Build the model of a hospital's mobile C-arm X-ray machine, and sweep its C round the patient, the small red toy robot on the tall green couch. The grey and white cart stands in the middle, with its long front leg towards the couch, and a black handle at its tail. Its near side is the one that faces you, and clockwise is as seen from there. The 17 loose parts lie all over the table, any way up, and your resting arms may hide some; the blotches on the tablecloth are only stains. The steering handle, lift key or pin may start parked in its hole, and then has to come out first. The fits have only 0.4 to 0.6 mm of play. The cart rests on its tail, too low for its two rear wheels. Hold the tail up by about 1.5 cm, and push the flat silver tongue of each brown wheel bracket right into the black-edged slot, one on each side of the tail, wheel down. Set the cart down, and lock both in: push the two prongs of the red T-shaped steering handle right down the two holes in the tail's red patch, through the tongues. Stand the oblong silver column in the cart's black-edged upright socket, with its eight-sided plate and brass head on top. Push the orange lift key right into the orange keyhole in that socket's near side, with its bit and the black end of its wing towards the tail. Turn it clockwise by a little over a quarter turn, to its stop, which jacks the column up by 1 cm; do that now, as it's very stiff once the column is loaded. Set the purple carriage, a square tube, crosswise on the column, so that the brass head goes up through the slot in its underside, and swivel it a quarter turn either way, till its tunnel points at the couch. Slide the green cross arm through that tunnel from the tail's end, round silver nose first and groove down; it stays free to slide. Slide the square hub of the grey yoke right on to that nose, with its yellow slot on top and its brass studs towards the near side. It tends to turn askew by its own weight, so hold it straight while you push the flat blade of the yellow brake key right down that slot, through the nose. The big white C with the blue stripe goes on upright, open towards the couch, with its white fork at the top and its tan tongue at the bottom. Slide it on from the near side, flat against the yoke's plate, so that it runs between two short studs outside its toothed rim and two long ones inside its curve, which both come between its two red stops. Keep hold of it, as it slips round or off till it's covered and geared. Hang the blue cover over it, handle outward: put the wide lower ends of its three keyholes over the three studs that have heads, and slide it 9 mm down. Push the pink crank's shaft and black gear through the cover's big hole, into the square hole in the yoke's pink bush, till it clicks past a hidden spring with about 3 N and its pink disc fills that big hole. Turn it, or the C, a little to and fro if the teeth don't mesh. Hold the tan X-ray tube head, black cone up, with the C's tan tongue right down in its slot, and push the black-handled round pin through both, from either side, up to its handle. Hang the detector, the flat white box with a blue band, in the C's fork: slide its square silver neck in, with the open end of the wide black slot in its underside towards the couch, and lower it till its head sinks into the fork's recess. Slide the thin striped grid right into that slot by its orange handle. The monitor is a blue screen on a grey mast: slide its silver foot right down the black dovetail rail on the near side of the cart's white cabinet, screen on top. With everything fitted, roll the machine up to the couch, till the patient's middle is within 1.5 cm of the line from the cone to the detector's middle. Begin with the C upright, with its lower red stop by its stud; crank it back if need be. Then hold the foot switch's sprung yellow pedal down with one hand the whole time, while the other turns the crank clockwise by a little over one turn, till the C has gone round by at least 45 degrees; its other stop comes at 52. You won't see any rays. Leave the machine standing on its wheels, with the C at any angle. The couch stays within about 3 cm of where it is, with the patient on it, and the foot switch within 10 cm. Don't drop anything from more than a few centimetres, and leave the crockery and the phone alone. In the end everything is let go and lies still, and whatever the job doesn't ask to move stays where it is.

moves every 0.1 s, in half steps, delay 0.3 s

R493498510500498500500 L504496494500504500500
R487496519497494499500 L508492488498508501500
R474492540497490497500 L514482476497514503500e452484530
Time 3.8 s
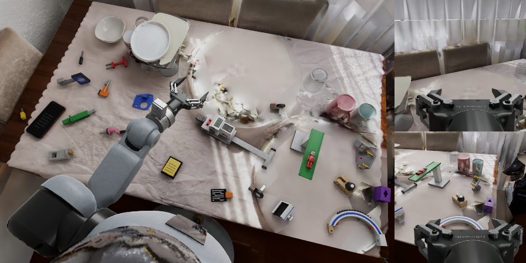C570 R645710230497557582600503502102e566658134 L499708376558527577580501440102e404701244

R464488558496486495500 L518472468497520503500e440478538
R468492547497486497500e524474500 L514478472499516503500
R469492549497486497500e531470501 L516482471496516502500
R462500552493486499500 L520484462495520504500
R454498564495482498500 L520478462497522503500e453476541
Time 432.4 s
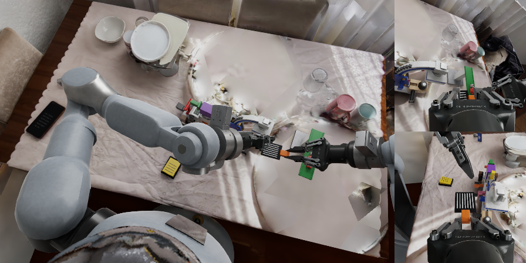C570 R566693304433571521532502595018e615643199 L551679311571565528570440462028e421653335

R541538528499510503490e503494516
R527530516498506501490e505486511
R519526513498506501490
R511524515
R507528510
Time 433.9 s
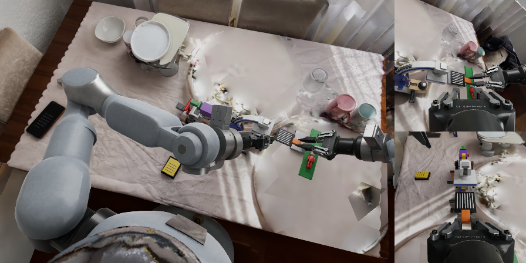C570 R580706316435569530545504589018e615643207 L551679311571565528570440462028e421653335

hold
hold
hold
hold
R498500501
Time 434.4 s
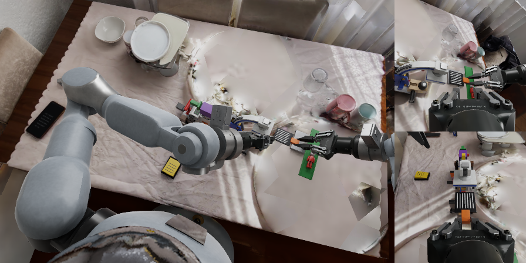C570 R579707317435570530545504589018e616642207 L551679311571565528570440462028e421653335

R495500502
R491500504
R487500506
R485500507
R485500507
R489500505
R493500503e504486505
R495500502e503484503
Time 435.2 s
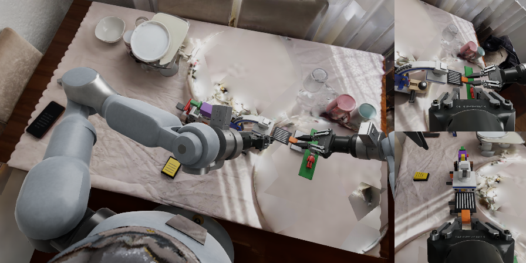C570 R577707318435570530545504589018e616641208 L551679311571565528570440462028e421653335

R496502500
R496502500
R494500501
R495500502
R493502503
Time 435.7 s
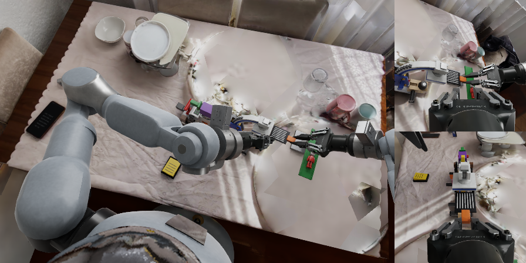C570 R576707319435570530545504589018e616640209 L551679311571565528570440462028e421653335

R491502504
R486500504
R485500505
R483500506
R483502506e501490508
R481502506e501490508
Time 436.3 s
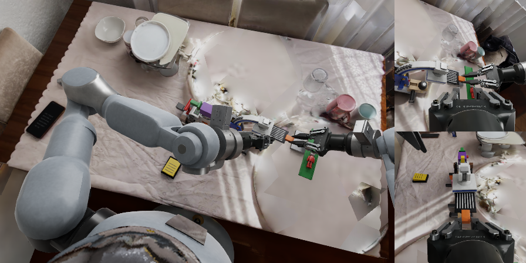C570 R574707320435570530545504589018e616640209 L551679311571565528570440462028e421653335

R486500504
R487500506
R485500507
R485500507
R485500505
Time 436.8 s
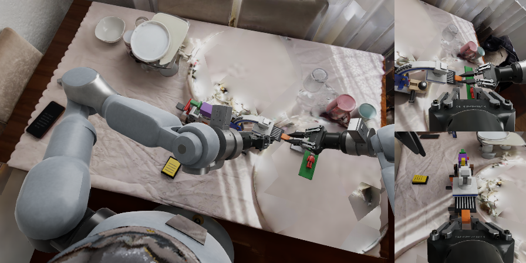C570 R571707321435570530545504589018e616639211 L551679311571565528570440462028e421653335

R485500507
R485500507
R485500507
R483500506
R485500505
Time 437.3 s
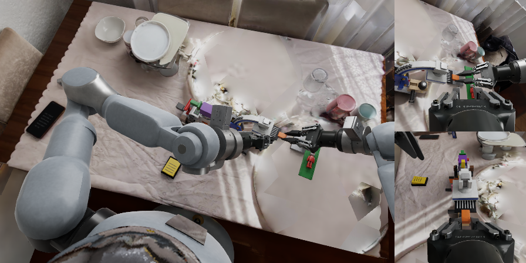C570 R568707322435570530545504589018e616639212 L551679311571565528570440462028e421653335

R485500505
R485500507
R483500506
R485500505
R485500505
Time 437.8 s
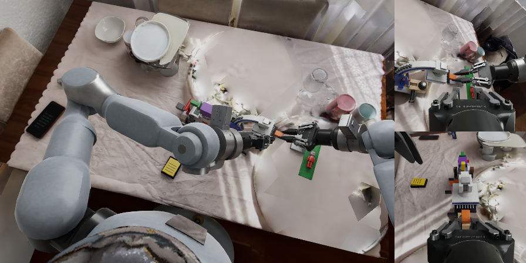C570 R566707324435570530545504589018e616640213 L551679311571565528570440462028e421653335

R487502506
R488502503
R494502501
hold
hold
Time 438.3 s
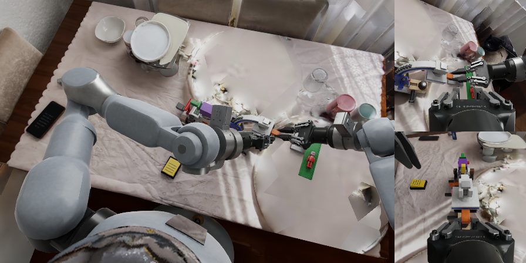C570 R563707325435570530545504589018e615640214 L551679311571565528570440462028e421653335

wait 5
R497500499498502501516
R498500501498502501516
R500500500500500500513
hold
hold
hold
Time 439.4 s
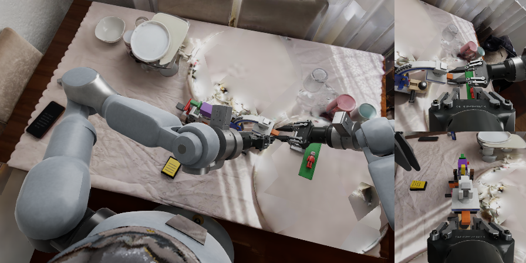C570 R562707325435570530546504589032e615640215 L551679311571565528570440462028e420653335

hold
R504498498 L490506502499502503500
R507496497 L480512504497502503500
R515486493 L462520513493498503500
R519480494 L447530513489498505500
R516480497 L458522510493498503500e446484491
R514474498 L458520514495494502500e447484489
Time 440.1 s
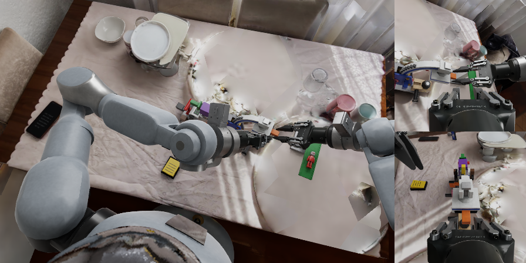C570 R563707324435570529545505589032e615640214 L546681313569567527572440464028e415652334

R515466495 L446526517491492504500
R519458498504500498500 L437532521488492503500
R512470501 L464516512494496501500
R498466505504498498500 L462516513495492502500
R489456505504496498500 L450520520492488501500
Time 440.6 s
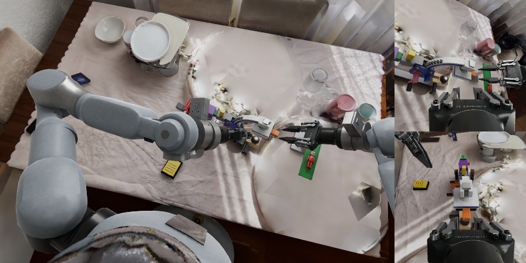C570 R567701323435570530545504589032e616638212 L533688318566571524575440473028e399649330

R487444510505496498500 L439526530492484501500
R492462508 L463516516496490502500
R477464512507498497500 L463514516495488502500e469498479
R462460519509496496500 L450516526491484504500
R451448524511494495500 L439522534491480504500
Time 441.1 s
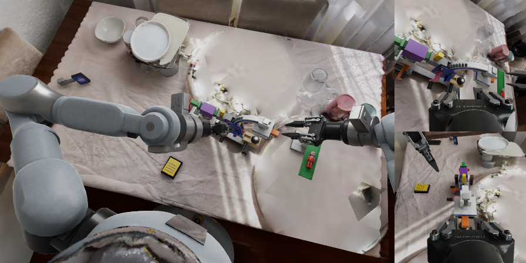C570 R566692324436570531544501590032e617635212 L522694324562574527578440484028e385645323

R469464518507496497500 L464512523496488502500
R464472518506496495500 L465514520495488502500
R455474527508496494500 L454516529491484504500
R439466530513492494500 L442520541492480508500
R462476519509494496500 L465512529495486504500
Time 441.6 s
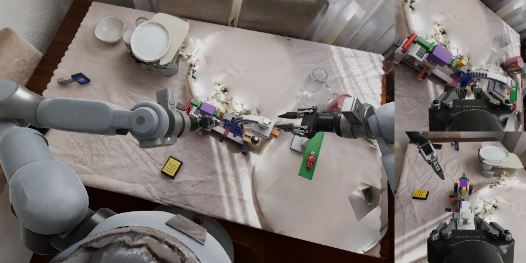C570 R558685328437571533542495591032e617634215 L511698330556577530581442498028e377641318

R461482520508496494500 L464514527494486505500
R451486528510496493500 L453518536492482508500e485500485
R432482530513492494500 L443520549493478510500e485500485
R458488519507494497500 L466512531496486506500
R458492519506494495500 L464514532497484508500
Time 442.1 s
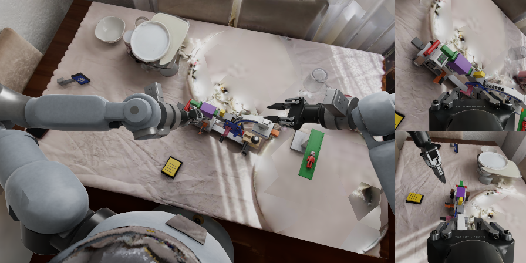C570 R545681334439571536537485592032e616633221 L498702338547582533583447514028e372637314

R451498528510496493500 L455520536495480509500
R434500529513492494500 L446522546493478510500
R458504514506494495500 L464514532496486506500
R461516515505496496500 L465514533499486507500
R456524524508496494500 L455520537498482510500e500514496
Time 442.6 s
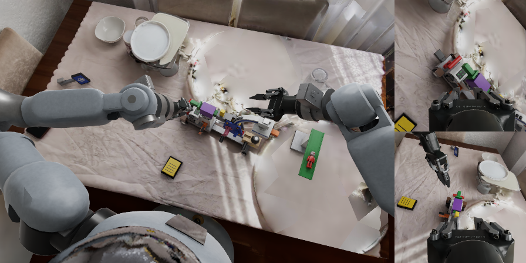C570 R532679341440570539532475592032e613635230 L487707347535587535583454531028e369637312

R442532522509494496500 L446526546496478511500e501516497
R462520513505496498500 L469516529496486506500
R471522509503496497500 L466516531499484507500
R473524514505496496500 L455522537499480507500
R466532513505496498500 L445528544498478510500
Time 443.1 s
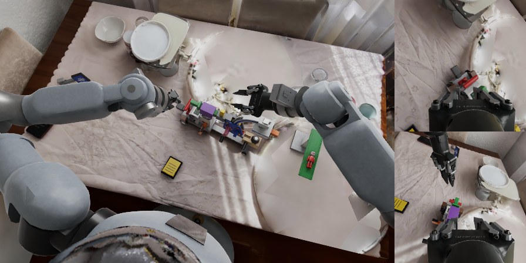C570 R522684346441570541527469591032e610637237 L477711356523590537581461544028e369638311

R479524507 L462520528497486508500
R488516503 L466520526498484505500
R494510505502500499500 L456522535499480507500
R489512505 L444530542498476510500
R492510501501498497500 L466520526498486505500
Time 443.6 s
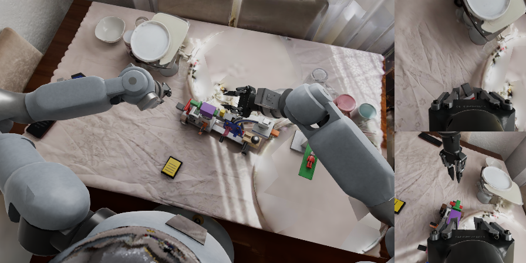C570 R517689348442569543525465590032e608640241 L467716365512591539575466556028e369639311

R496506502 L463518525500486504500
L451524533498480505500
L439530540499476507500
L463520525498484505500e504516498
L461520522498484505500e503516497
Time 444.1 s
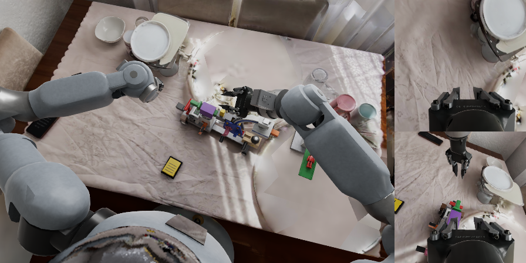C570 R515691349442570543524464590032e607641242 L455721373500592539567471569028e370640312

Re504486500 L452520530497480503500
Re504484500 L438524538498476505500
L460516524499484503500
L460516522497484503500
L447518528497480503500
